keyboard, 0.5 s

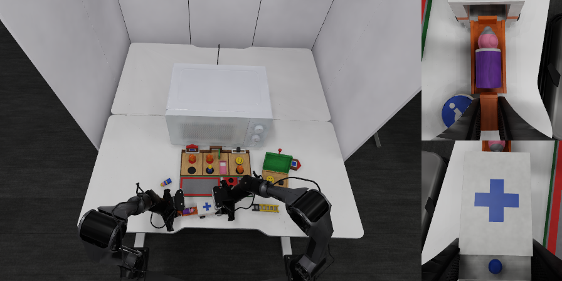R 52 1028 311, -51 86 -9, -17 0 99, 54. L -113 1037 283, 39 92 7, 17 0 -99, 14. Camera 1073, 2 85 52, 100 -2 0

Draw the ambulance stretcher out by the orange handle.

R> x12 L> e1 z23
